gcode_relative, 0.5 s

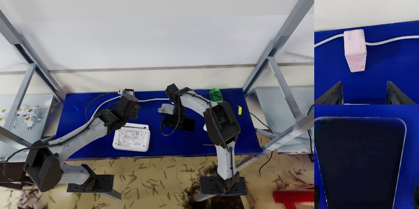R 331 -105 28, 1 4 -100, 97 -22 0, 98. L 328 133 176, 73 -5 -68, -7 -100 -1, 46. Camera -132 -18 972, 51 2 -86, 2 -100 -1

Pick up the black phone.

T1 G91 G1 X0.0 Y0.0 Z-4.4 A-0.3 B0.0 C0.1 S98.2
T2 G91 G1 X0.0 Y0.0 Z0.0 A0.0 B0.0 C0.0 S45.0
